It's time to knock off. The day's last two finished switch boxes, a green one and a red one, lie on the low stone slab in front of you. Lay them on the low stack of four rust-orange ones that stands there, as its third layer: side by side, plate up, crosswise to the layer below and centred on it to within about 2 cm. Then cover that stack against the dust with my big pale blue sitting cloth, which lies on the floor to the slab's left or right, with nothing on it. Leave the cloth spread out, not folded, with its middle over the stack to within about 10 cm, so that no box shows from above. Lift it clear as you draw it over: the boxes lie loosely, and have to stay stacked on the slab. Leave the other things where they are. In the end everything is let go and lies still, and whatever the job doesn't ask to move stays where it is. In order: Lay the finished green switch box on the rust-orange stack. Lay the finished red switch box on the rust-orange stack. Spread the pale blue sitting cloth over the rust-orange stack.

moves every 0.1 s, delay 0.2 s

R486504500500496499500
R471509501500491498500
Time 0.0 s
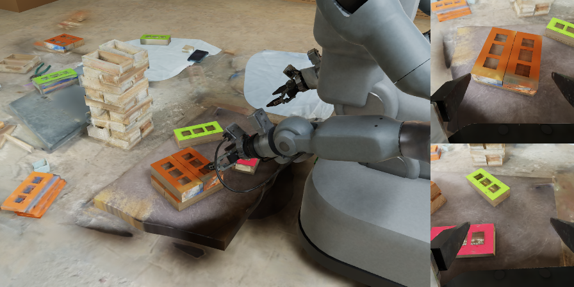C535 R548678576424559528534499594102e685600530 L495679480434558548558500581102e614601395

R463510503501489499500
R476507503501493499500
R477508501500493499500
R470510500500491498500
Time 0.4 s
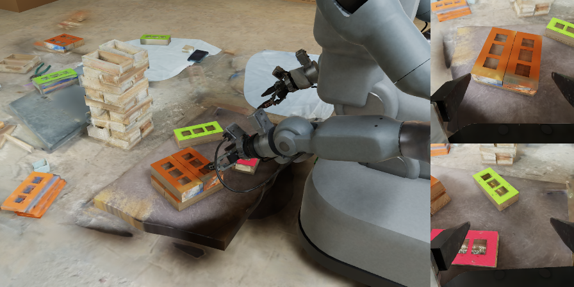C535 R537681576423560520524498597102e679608538 L495679480434558548558500581102e614601395

R464511503501490498500
R476507502501493499500e481513528
R477509502501493499500e480511529
R471512501500491498500
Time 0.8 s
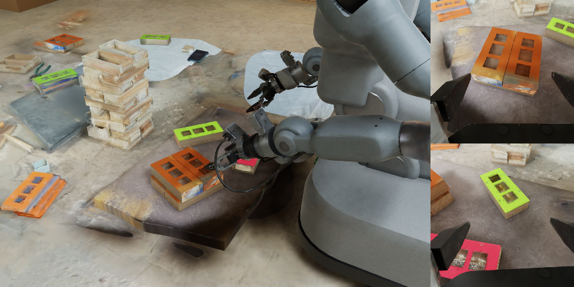C535 R525684577422562511512497599102e670616548 L495679480434558548558500581102e614601395

R465511502500490498500
R477508503500494498500
R477509502501493498500
R471512501501491498500
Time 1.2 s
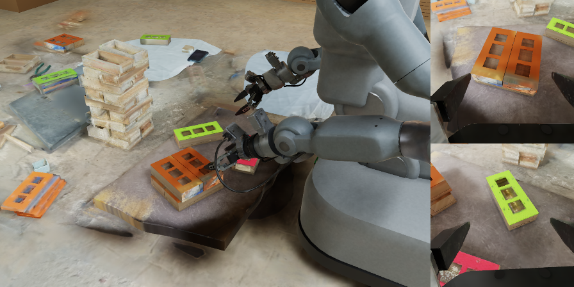C535 R514688577423564502500497600102e659621559 L495679480434558548558500581102e614601395

R464512504501490498500
R477509503500493498500e473503524
R478509504501493498500e473501524
R472512502501491498500
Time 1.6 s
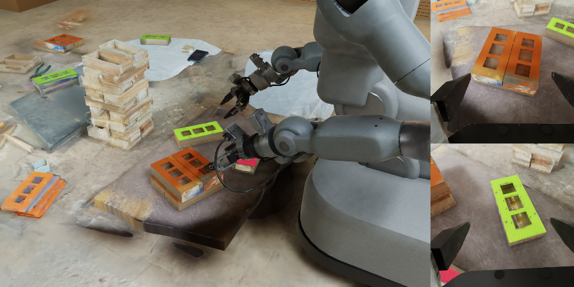C535 R502691577425565493488497599102e646624568 L495679480434558548558500581102e614601395

R466511503501491498500
R477509504501494498500
R481508502500494499500
R482508501500494499500
